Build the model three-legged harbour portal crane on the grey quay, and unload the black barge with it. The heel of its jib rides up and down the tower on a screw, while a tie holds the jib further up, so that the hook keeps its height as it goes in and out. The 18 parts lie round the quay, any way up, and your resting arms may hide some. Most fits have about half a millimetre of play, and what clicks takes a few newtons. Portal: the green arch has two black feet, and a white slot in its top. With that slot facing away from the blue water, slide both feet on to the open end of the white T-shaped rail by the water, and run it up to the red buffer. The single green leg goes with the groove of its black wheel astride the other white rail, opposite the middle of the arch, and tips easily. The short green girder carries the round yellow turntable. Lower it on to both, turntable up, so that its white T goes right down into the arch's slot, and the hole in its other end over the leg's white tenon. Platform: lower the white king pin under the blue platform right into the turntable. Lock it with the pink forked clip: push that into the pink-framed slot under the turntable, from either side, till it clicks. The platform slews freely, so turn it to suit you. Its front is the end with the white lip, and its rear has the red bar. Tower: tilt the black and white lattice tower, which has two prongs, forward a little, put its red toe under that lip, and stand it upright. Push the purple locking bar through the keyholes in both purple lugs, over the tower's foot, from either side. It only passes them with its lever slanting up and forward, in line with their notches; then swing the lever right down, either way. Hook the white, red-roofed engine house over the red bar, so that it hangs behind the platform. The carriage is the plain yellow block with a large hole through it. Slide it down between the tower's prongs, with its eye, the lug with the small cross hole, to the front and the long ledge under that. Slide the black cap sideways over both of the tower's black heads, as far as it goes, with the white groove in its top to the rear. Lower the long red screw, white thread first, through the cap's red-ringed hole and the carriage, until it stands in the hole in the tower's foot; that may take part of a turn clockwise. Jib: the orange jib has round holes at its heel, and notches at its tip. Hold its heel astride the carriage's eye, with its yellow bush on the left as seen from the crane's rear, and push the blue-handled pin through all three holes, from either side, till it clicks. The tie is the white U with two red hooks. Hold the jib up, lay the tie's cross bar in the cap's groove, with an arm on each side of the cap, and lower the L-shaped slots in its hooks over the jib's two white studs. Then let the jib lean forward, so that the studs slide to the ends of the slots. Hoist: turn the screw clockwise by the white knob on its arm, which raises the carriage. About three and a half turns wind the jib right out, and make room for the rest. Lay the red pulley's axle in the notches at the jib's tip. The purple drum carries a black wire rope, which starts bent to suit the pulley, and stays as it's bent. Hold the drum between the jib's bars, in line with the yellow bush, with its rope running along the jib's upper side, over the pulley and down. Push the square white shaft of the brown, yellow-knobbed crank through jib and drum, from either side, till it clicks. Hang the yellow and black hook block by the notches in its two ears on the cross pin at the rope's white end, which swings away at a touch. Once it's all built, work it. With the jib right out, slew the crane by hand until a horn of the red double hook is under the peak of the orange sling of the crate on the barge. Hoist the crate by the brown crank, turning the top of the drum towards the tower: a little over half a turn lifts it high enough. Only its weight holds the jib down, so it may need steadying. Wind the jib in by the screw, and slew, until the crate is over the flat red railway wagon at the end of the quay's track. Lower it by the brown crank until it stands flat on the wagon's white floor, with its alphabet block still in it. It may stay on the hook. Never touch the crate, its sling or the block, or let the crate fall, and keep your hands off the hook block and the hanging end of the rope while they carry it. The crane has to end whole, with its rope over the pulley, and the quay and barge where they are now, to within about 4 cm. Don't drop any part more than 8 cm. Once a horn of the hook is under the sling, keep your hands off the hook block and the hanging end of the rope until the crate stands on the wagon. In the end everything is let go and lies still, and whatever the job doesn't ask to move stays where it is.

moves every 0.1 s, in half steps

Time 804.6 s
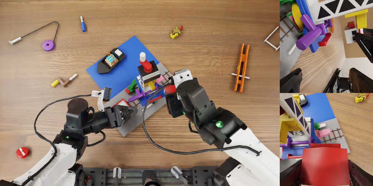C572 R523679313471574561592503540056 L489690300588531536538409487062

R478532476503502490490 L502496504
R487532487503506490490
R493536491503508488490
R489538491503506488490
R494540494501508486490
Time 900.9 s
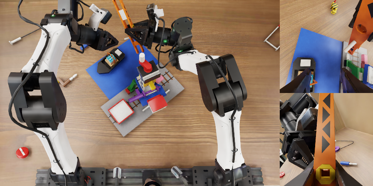C572 R484674370402493516512543589022 L471685364567571523568454443037

R502546530549512489490 L528412534491452507506
R504550530553512488490 L529408540496448506506
R504548528551510488490 L525406540500448504500
R502540524547508489490 L519400539504452500500
R495536514541504489490 L518396535510458499500
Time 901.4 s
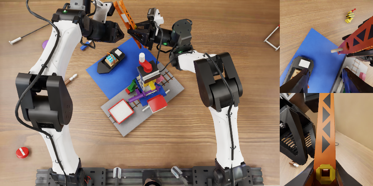C572 R486681374402494521520515597022 L474684369553579531585455471043

R491530507529502492490 L516400527514472495500
R492528505523502494490 L517406517516484495500
R493530508521502493490 L515406513519492493500
R493532508521502493490 L515406513521496493500
R493532510521502493490 L515406511523500494500
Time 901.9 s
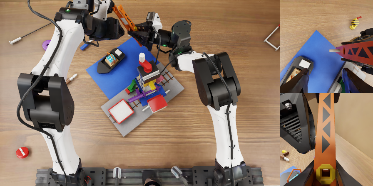C572 R486683375403495523523500597022 L474683371548581534588455482043

R493534508521502493490 L517406511523502494500
R494534506514500495490 L518414507522502496500
R492530503508500497490 L514436503516502495500
R492516503506498498490 L504476498
R492506503 L496510500
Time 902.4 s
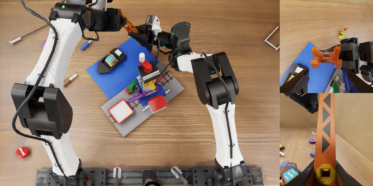C572 R486686376403496523523493597022 L477668372551575543586456475043

R492508501 L496524500494500500500
R494510502 L494522500494500500500
R494512500 L496522500494500502500
R494508498 L498522500494500502500
R496502498 L498522500
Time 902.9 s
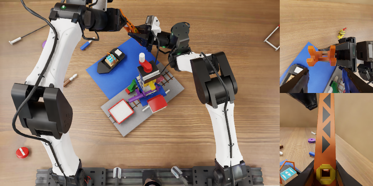C572 R486688377403496523524492597022 L477669372551575543586455475043

L498522500
L498518500
L498512498
L498506498
hold
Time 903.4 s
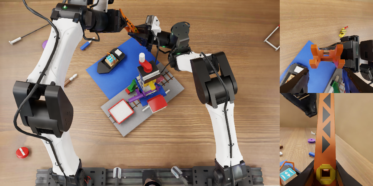C572 R486687377403495523524492597022 L478671372551576541586455476043

hold
L508514507
L515524513
L513524513502500502500
L515522513
L517518511
L516520507
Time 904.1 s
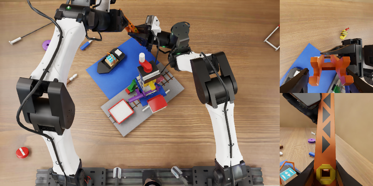C572 R486687377403495523523492597022 L479674375551575542586456475043

L514526505
L512524507
L512520507
L514522507
L514524507
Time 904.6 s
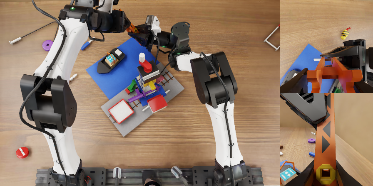C572 R486687377403495523523492597022 L480677376551575541586456475043

L514520507
L512514505
L508510505
L506508502
L506508502
L506506502
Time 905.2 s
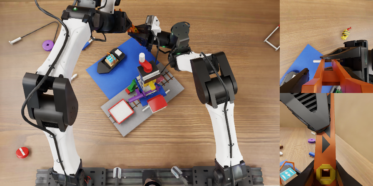C572 R486687377403495523523492597022 L481678376551576541586456475043

L506506502
L504508500
L504508500
L500508498
L500506498
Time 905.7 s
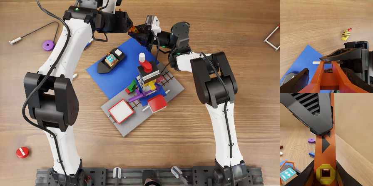C572 R486687377403495523523492597022 L482679377550576542587456476043

hold
hold
hold
L500500500500500500460
L500500500500500500460
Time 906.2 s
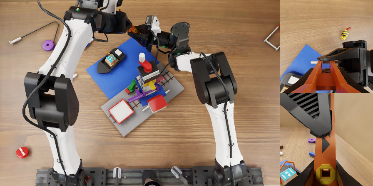C572 R486688377403495523523492597022 L483679376551575541586455475027

L496500502500498502474
L494500502500498502474
L496500502500498502474
L496500502
L496500502
L496500502
L496500502
L496500502
L496500502
L496500502
L496500502
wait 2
R500498500500502500514
R498498500500500500510
R500498500500500500508
L508492499502504494490
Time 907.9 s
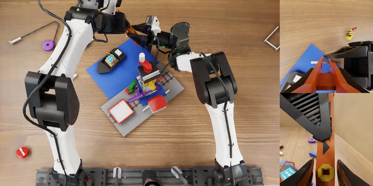C572 R486688377403495523523492597032 L481681377547578542588459478027

L512486497503504492490
L512488497503504492490
L512488497503504492490
L508488497502504494490
L506492494
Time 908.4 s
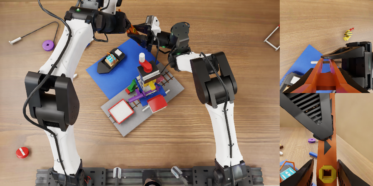C572 R486688377403495523523492597032 L482680377549576542587457477027

L504494496
L502494498
L500492498
L498492500
L498492500
L498492500
L500492500
L500492500
L500492500
L498492500
R514500495 L498492500
R529502490 L498494500
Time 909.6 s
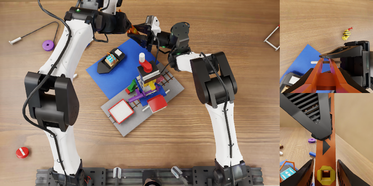C572 R486688376403495523523492597032 L482679377550576542587456476027

R547504481
R565502483
R567494485
R545486489
R533484488
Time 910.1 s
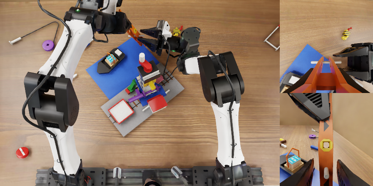C572 R495691374403496524524492597032 L482679376550576542586456476027

R529484486
R533486488
R535486492
R531486492
R527486492
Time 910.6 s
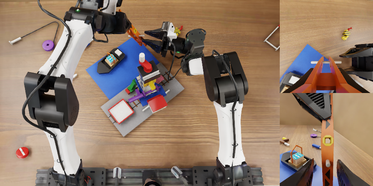C572 R500691373403496523523492597032 L482679376550576542587456476027

R527486492
R527486492
R523486494
R516486495
R512484497
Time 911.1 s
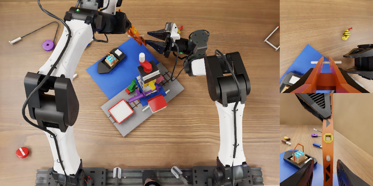C572 R502691372403496522523492597032 L482679376550576542587456476027

R510484497
R510484497
R510486499
R506494500
hold
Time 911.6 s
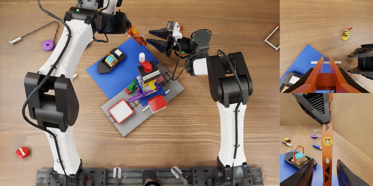C572 R503689372403495523523492597032 L482679376550576542587456476027

hold
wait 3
R517482515494510498500
R534464530488520499500
R549440546490528499500
R560430552492534499500 L506502498492496493490
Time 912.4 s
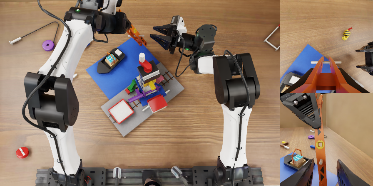C572 R508683375405498530530500595032 L482679376550576542587456476027

R565438551488538499500 L510506497485490485490
R559450544488536497500 L514508497479488480490
R563454539488538497500 L518510495474486476490
R568454535488538497500 L522514498470486474490
R564460531488536495500 L522520500472486474490
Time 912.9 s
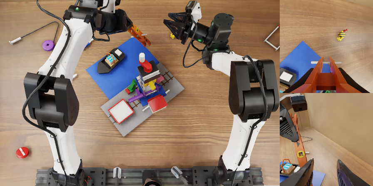C572 R521672381413504549549510587032 L484677376554574539583446487027

R570460527488536495500 L522532500468486474490
R575462521486538493500 L520540497464484473490
R567468517488534493500 L518538497466486476490
R571466511490536493500 L518536497464484475490
R576470503486538493500 L518532497462484473490
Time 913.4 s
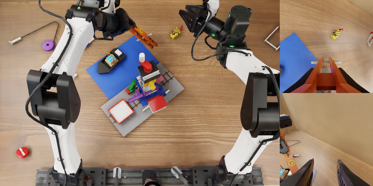C572 R534664382425513565566518573032 L487679375560573534576435504027

R570480501488534493500 L516530499466486476490
R575476495489536491500 L518532497464484475490
R577482489485536491500 L516534497462484475490
R569488489487532491500 L514532497464486477490
R573484483489534489500 L514532497464486477490
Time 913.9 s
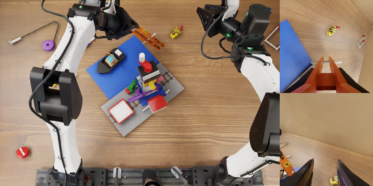C572 R548658378440523577580523556032 L490681374566570528567429522027

R574492473483534489500 L516532497462484477490
R570496473485532489500 L514530497463486479490
R570492469487532487500 L514532497461486479490
R571498461485534487500 L514532497462486477490
R569504461485532489500 L514532497463486479490
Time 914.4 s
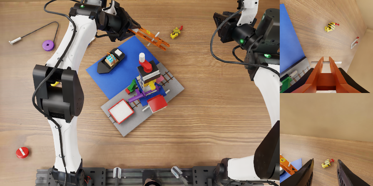C572 R560655369457535583590525536032 L492682373571567523556427539027

R569502457485532487500 L512530495461486479490
R568508449481532487500 L512528495459486479490
R564510446481530487500 L512528497459486479490
R564508442483530487500 L512530497459486479490
R562512438481530487500 L512532497459486479490
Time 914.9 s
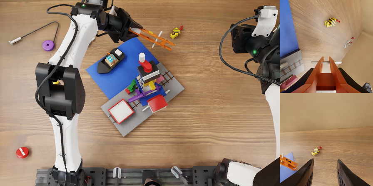C572 R572653356475547585596524515032 L494683372575564517545431556027

R561516434479530486500 L512530495459486479490
R545514459487520487500 L510528497467490484490
R541516457487520487500 L508526497467490486490
R542526445481520489500 L508526497465490484490
R547526429477524488500 L510528497463490483490
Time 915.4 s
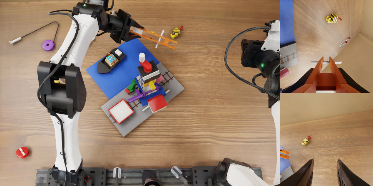C572 R579654343490557581598520498032 L496683371579560514536437569027

R540516449485520489500 L508530497467492486490
R538518449485520487500 L508530497467490486490
R537528436479520488500 L508528497465490484490
R542530423475522488500 L510528495461490483490
R534518446483518489500 L508530497465492485490
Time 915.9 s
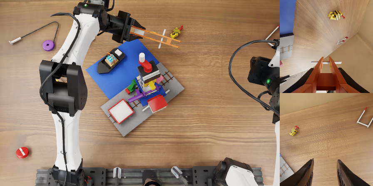C572 R585656329503565576598515484032 L497684370582557510528446579027

R532518446483518489500 L508530497465492485490
R529528434479518488500 L508526497463490483490
R532532420477520488500 L508526497461490483490
R528522442483516489500 L506526496465492485490
R528526448481510485500 L506528496459490483490
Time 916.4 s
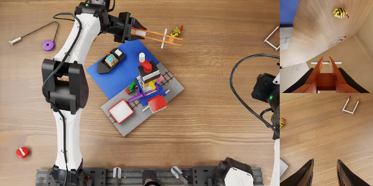C572 R588658316514571569596509472032 L499684370584553506521457588027

R526538444477506480500 L508528495451488481490
R515538483483492479500 L511526493447486480490
R506526525491480479500 L511526493449486480490
R501522546495474482500 L508524495453488483490
R495524536493478487500 L506524494463492485490
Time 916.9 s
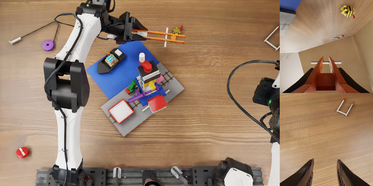C572 R591660315519571568597498476032 L500684369588547503511475596027

R490528531493478489500 L504528496467494488490
R488520531497478490500 L504526496469496488490
R486522533495478492500 L504526496469496490490
R484524529494480494500 L502526498473496490490
R484522527494482496500 L502526498475496490490
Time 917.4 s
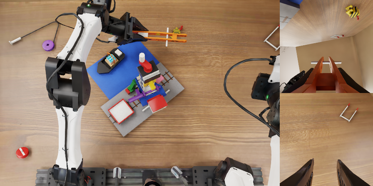C572 R591661320517569571598492484032 L501685368589545500507485599027

R484522525494482496500 L502524498475496490490
R484522525494482496500 L502526498475496490490
R484522525494482496500 L502526498475496490490
R485522519494486498500 L502526498477498490490
R487520513494488498500 L500528498480498493490
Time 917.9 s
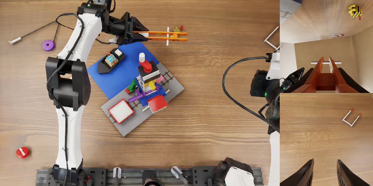C572 R590662323515567573599489490032 L502684368590543500505490599027

R487520509494490500500 L500528500482498493490
R489518509494492500500 L500528500484500493490
R489518509494492500500 L500528498484500493490
R489516509494492500500 L498524498488500495490
R491514507494494500500 L500512498492500497490
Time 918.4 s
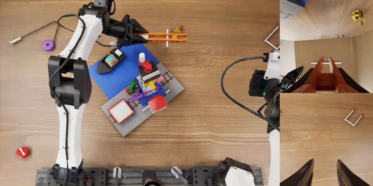C572 R589664324513568572599489492032 L502688368591541498505496600027

R494508504
R498504502
hold
hold
R492504528504486494500
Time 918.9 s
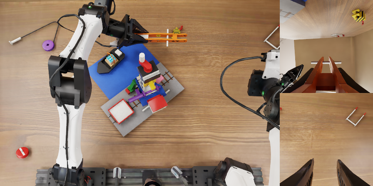C572 R589664325512568572599488495032 L502688368591540497505497600027

R482510553509474487500
R471520564511462481500
R466528562510458477500
R462526557512458475500
R460526555512458475500
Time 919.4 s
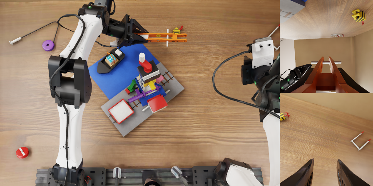C572 R584666340503558581595474515032 L502688368591540497505497600027

R456526549512458473500
R457528545512458473500
R453528541514458471500
R451528537516458471500
R450528533516460471500
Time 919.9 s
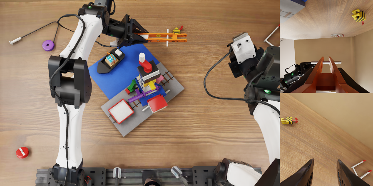C572 R575670351490547588582454535032 L502688368591540497505497600027

R448528528516460471500
R446530524518462471500
R446530520518462471500
R445530514518464469500
R445530510520464469500
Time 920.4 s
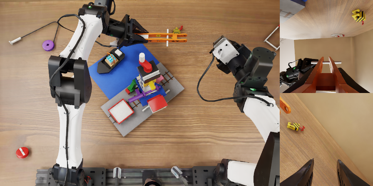C572 R564674357475536590561433543032 L502688368591540497505497600027

R445528506522464469500
R446530502522466469500
R444530498522466469500
R442528494524468470500
R445528490524468470500
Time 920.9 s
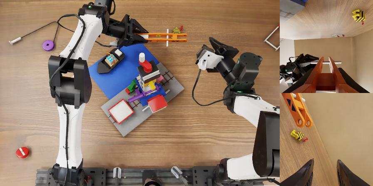C572 R553677358461524589536415539032 L502688368591540497505497600027

R445528486524470470500
R447528480526470470500
R445526478528470470500
R448526474528472470500
R448526470530472472500
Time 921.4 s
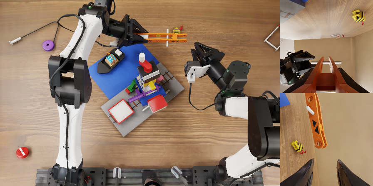C572 R542680355447513584512403522032 L502688368591541497504497600027

R448524468532474472500
R448526466530476472500
R437524488528478474505
R431520509526482478505
R444514522519488483500
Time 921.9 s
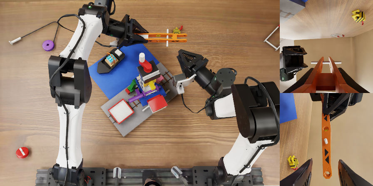C572 R529685351435506576494400504036 L502688368591541497504497600027

R457498535515496489500
R469490542510502495500
R475492544506504498500
R483500541502506500500
R489502537500508500500
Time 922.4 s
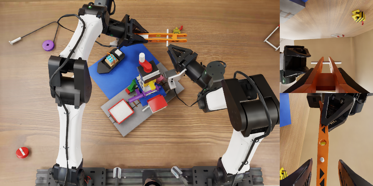C572 R521684355431504573491400497036 L502688368591541497504497600027

R492502533498508500500
R494502532498508500500
R496500530500508500500
R494502530500508500500
R494502530500508500500
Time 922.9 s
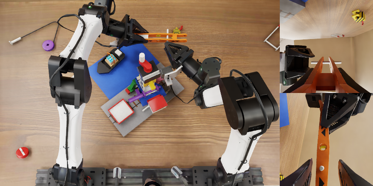C572 R518684358432504573490401496036 L502688368591541497504497600027

R496502526498506502500
R502500522498506502500
R505502518498508502500
R505500516498508502500
R507502517498506502500
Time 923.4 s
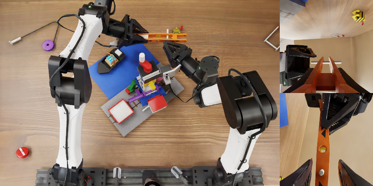C572 R517685360432504573490401496036 L502688368591541497504497600027

R507502517498506502500
R505502512
R505500508
R504500506
R502500504
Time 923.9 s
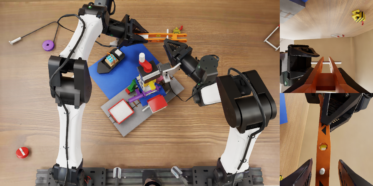C572 R518685361434504575491400497036 L502688368591541497504497600027

hold
hold
hold
R489502511
R479506521
R477506518
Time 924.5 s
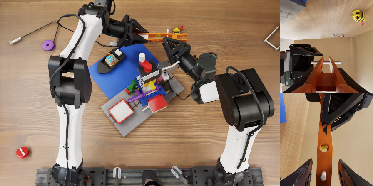C572 R516685364434504575491400498036 L502688368591541497504497600027

R477504514
R481502515
R485500511
R485500509
R485500509
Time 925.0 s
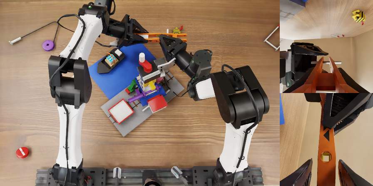C572 R513686367434504575491400498036 L502688368591541497504497600027

R485500509
R485498509
R485500509
R485500507
R488500503
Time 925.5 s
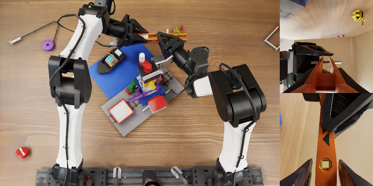C572 R511686369434504575491400498036 L502688368591541497504497600027

R492500499
R494500500
R494500500
R494500500
R494500498
R494500498
hold
